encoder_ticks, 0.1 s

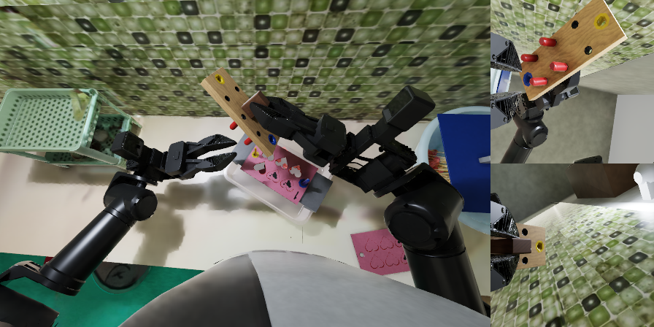R joints 19 -16 12 -133 -41 27 37, 337 51 307, 42 89 17, 82 -29 -50, 18. L joints 18 40 -17 -98 55 -23 -73, 276 105 228, 13 -93 35, -98 -8 18, 23. Camera 144 44 607, 26 8 -96, 6 -100 -6
2262,1869,2183,539,1576,2359,2469,18,2248,2509,1852,938,2679,1785,1213,23

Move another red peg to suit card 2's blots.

2262,1869,2183,539,1576,2359,2469,0,2249,2506,1854,950,2683,1779,1206,23
